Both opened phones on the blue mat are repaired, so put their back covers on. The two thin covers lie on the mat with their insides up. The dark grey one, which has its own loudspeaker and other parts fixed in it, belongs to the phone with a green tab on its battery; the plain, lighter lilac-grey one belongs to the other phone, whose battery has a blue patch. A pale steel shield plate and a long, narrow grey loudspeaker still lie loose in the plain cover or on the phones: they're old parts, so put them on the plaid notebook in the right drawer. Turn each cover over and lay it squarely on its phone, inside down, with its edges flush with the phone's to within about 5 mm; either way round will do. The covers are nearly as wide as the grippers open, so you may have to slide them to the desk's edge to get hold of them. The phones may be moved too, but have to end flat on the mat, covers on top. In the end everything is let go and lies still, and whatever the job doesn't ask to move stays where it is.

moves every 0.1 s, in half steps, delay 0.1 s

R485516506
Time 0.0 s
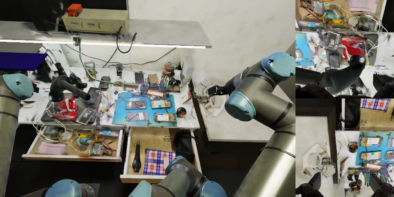C549 R584626362501588547400501501088 L366625364503587548400502502087

R469530513
R442558525498498500500
R427574532496496500500
R412592538494494501500
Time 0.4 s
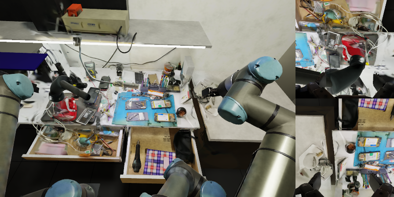C549 R576635366501589546400501500088 L366625364503587548400502502087

R408594540494494499500
R406596541492494499500
R406596541492492499500
R408596538492492501500
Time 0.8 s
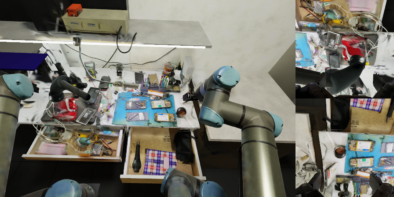C549 R559652374500591542400501496088 L366625364503587548400502502087

R408596538492492501500
R408596538492492499500
R406596541492492499500
R406596541492492499500
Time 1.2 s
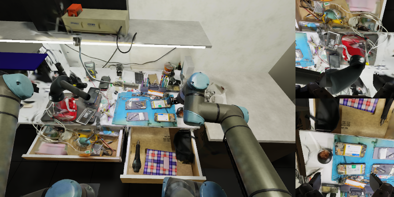C549 R542670381498593538400501491088 L366625364503587548400502502087

R406596539492492501500
R408596538492492499500
R408592540492492499500
R408592542492494499500
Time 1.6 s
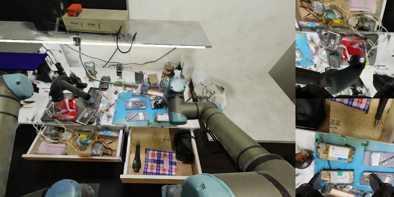C549 R525688388496595532401501486088 L366625364503587548400502502087

R406594543492494501500
R406594543494494501500
R406594543494492499500
R410590540496494498500
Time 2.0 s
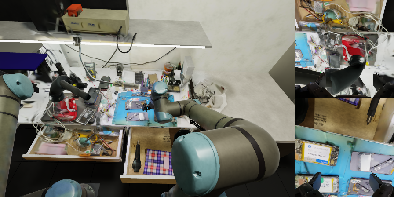C549 R508705396495596528402500481088 L366625364503587548400502502087

R414586538496496500500
R433566530
R450548522498498500500
R475522511
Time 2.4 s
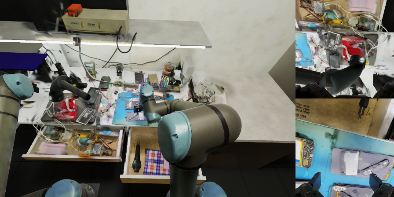C549 R495718401494597526402500480088 L366625364503587548400502502087

R489510505
hold
hold
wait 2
R500518500500500500473
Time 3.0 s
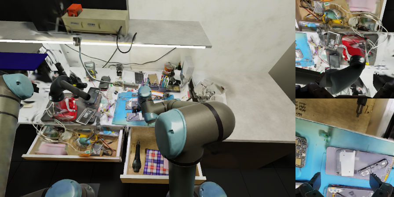C549 R493720402495597525402500479088 L366625364503587548400502502087

R498536498500500500473
R500546496500500500474
R500542496500500500488
R502532496
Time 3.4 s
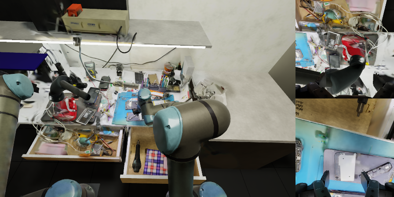C549 R493726402494596526402500479061 L366625364503587548400502502087

R502526498
R502516498
R500514498
R502508498
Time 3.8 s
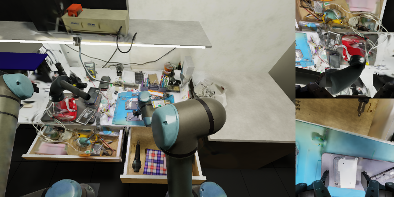C549 R493729402494596526402500479061 L366625364503587548400502502087

R502504498
R502502498498500500460
R502502498498500500460
R500500498500500500460
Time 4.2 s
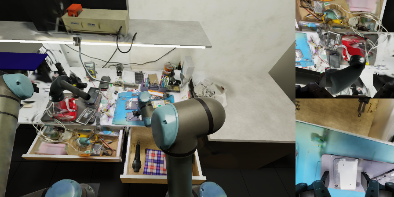C549 R493730402494597525402500479046 L366625364503587548400502502087

R500500498500500500460
R500502498500500500460
R500502498498500500460
R500502498500500500460
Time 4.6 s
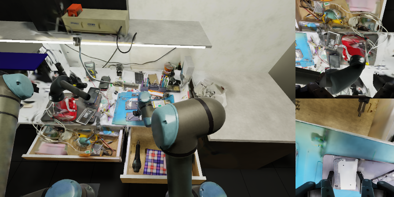C549 R493730402494597526402500479043 L366625364503587548400502502087

R500478498 L516516496502500502500
R500456498 L529534493504502504500
R509434473502514500490 L557564488509504507500
R517430450506528501490 L573580484511506509500
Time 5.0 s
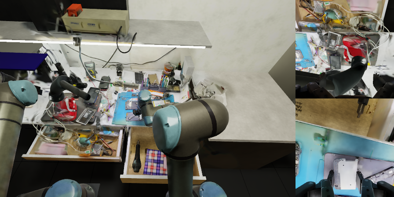C549 R493724401495597526402500481043 L371631363502586550400500503087

R528452412508540501490 L589594484513508511500
R535476398508540503490 L591594486513510513500
R540504387506540503490 L596596491513512513500
R542516389504540504490 L598594493512512515500
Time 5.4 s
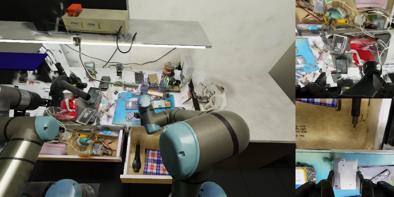C549 R500718383500595531400498506043 L388649360498582558401492509087

R542532391502540502490 L599594501510512515500
R543538395502540502490 L601592505510514515500
R543550399502540502490 L602590511508514513500
R543556401500542504490 L604588515506516513500
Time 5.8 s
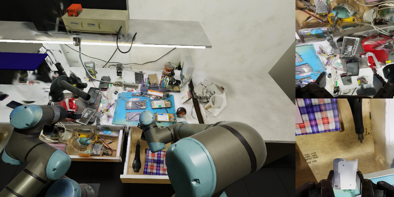C549 R507725363507595531405497532043 L406666361496578563403482516087

R542566407498542504490 L603586521502516514500
R542572411496542502490 L605586525500518514500
R541582419496540500490 L604584531495520513500
R540586425496540500490 L604582535491522511500
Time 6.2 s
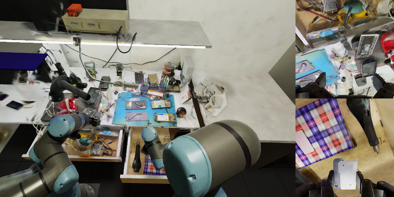C549 R515738346513596526417496556043 L426681365497577563407474527087

R537596436494540501490 L601580541487522509500
R534600442494540501490 L601580543485524510500
R526592461494534499490 L598574549481524506500
R517580474494526499490 L597570554478526504500
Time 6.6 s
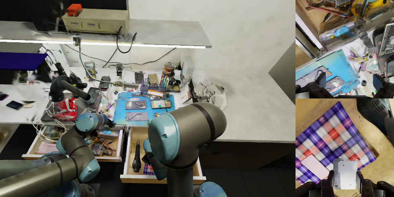C549 R521756335519596519433498574043 L444696373501583556414472543087

R507560491496514498490 L591566560474526501500
R504548498498508500490 L589564562472528499500
R500532502 L584560569470528497500
R500524502 L582558571469528495500
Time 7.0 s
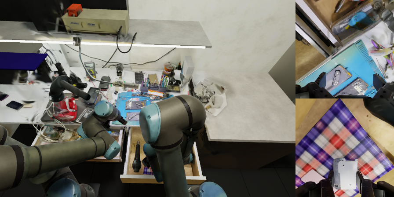C549 R523765334520597515439500579043 L461708385510591539423481562087

R498514502 L575554574469526493500
R498512502 L570552573471524491500
R498506502502500500518 L553540559477518494500
R500504500502500500518 L539532544485512496500
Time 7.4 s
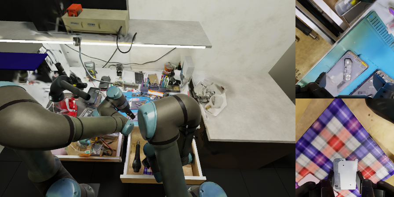C549 R522768334520597515439500579043 L474717398519596520434497575087

R500500500500500500518 L519516522492506499500
R500500500500500500513 L509508509
hold
hold
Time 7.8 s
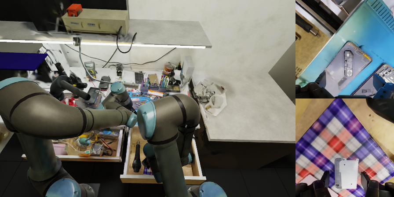C549 R522768334520597516439500579060 L477719400519597516436500577087

hold
hold
R500476500500500500528 L498518500500498500460
R500452500500500500528 L498536500500496500460
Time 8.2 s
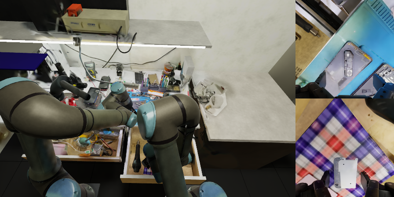C549 R522767334520597516439500579060 L477719401520597516436500576085

R508418515498486498528 L498544500500496500460
R513404531496472498516 L498540498500498500471
R524402556494458497500 L500530498500500500487
R528410567494454497500 L500524498500500500495
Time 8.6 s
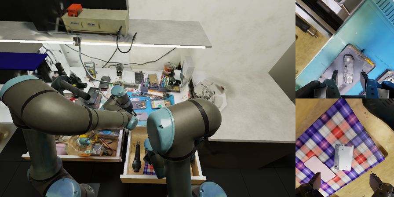C549 R524751339519597516428502569088 L476727401519597517434500575040

R533420583494452497500 L500516500
R532424587494452497500 L500514500
R534430591493452495500 L500508498
R534432593493450495500 L498504498
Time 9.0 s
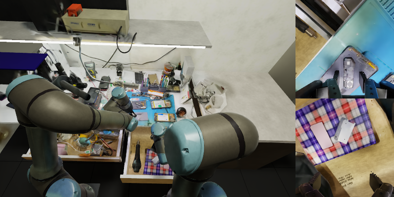C549 R531737355517597518410508544088 L477729401519597517434500575040

R535434595493452495500 L498502498500500500460
R533434595493452495500 L500500500500500500460
R533434597493454495500 L500500500500500500462
R533434599493454495500 L500500500500500500478
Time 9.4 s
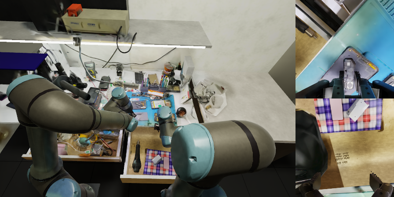C549 R537725372515597518402512513088 L476729401519597517434500575020

R533438599494460497500 L500500500500500500479
R531438597496464496500 L500500500500500500479
R525452576496474496500 L500500500500500500479
R519464558498482496500
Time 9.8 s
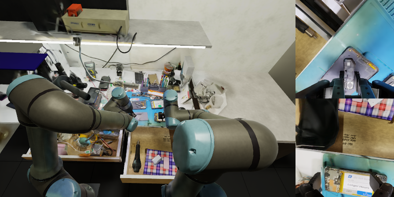C549 R542714390513598518402515490088 L476729401519597517434500575020

R509484529498492498500
R506494513
hold
hold
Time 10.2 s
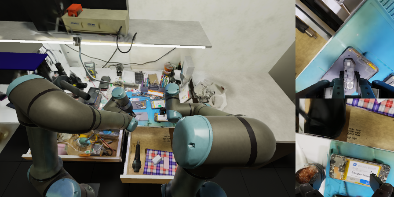C549 R544712393513598517402516486088 L476729401519597517434500575020

hold
L500478500
L500454500
L520432478504518498490
L537430456508534497490
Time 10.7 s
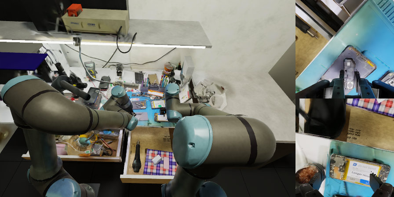C549 R544712393513598517402515486088 L477723400520597516436500577020

L560454425508546497490
L571478414506546497490
L580504407504546500490
L582512408506544499490
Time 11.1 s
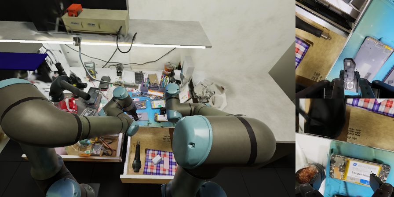C549 R544712393513598517402515486088 L489718385526596513461498592020

L583524410506544499490
L583530412504544500490
L583540414502544502490
L583546416502542502490
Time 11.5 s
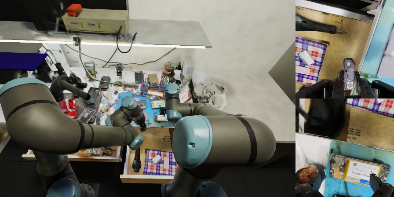C549 R544712393513598517402515486088 L504723369528596508488495599020

L581552418502542502490
L582556422500542502490
L582562424498542504490
L585564428498542504490
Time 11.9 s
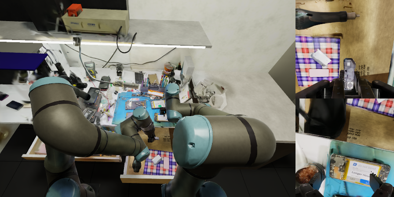C549 R544712393513598517402515486088 L519733354528596501515495599020

L581570433498542504490
L578574437498542502490
L574582443496544502490
L571588448496544502490
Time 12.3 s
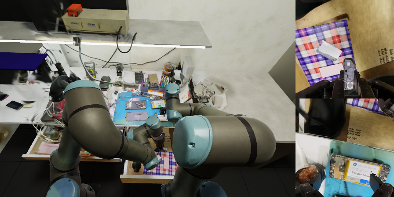C549 R544712393513598517402515486088 L533747342525597492541497591020

L552584464496538502490
L537578474496532502490
L517560490496520502490
L509550493498510502490
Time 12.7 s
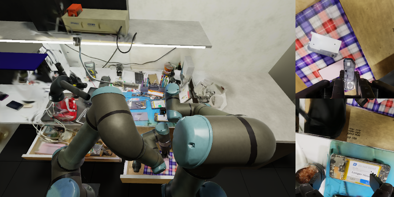C549 R544712393513598517402515486088 L541761337521597485560500580020

L500534498
L502526500
L502516502
L502514502
